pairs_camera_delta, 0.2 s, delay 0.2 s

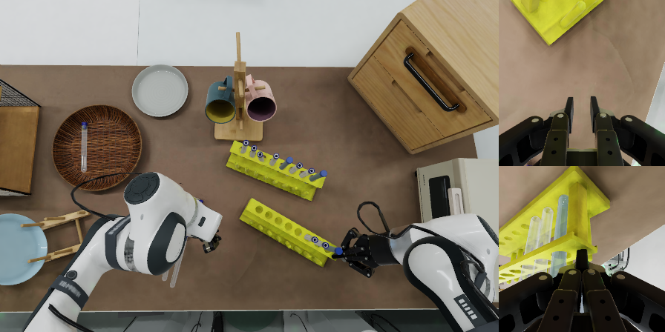R 242 248 769, -64 34 69, 34 93 -15, 0. L -96 195 788, 27 46 85, 32 79 -53, 22. Camera 897, 2 -16 -99

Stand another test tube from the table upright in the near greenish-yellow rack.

R: position x=+2 y=+8 z=+11 rotation rx=+0.2 ry=+0.4 rz=-0.5 grip=-1 | L: position x=-49 y=+21 z=+12 rotation rx=-6.5 ry=-18.3 rz=-9.7 grip=-1
